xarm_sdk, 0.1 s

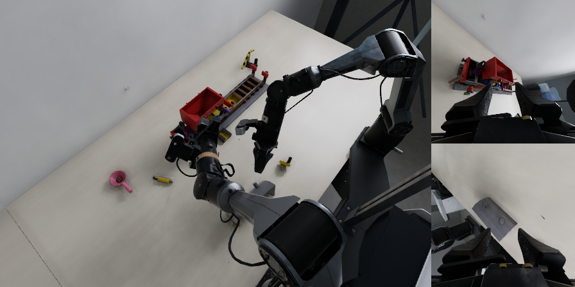R 232 57 96, -25 55 -80, 26 -75 -60, 56. L 405 122 193, 72 -61 -34, -7 -54 84, 47. Camera 103 413 797, 34 -40 -85, -76 -65 0
right.set_servo_cartesian([232.4, 56.5, 96.3, -143.0, 2.3, 21.1])
right.set_gripper_position(476)
left.set_servo_cartesian([405.1, 122.1, 192.7, 111.8, -25.6, 39.7])
left.set_gripper_position(396)

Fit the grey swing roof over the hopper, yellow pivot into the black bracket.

right.set_servo_cartesian([226.1, 61.9, 96.2, -142.0, 5.1, 20.6])
right.set_gripper_position(480)
left.set_servo_cartesian([405.1, 122.1, 192.6, 111.8, -25.6, 39.7])
left.set_gripper_position(400)
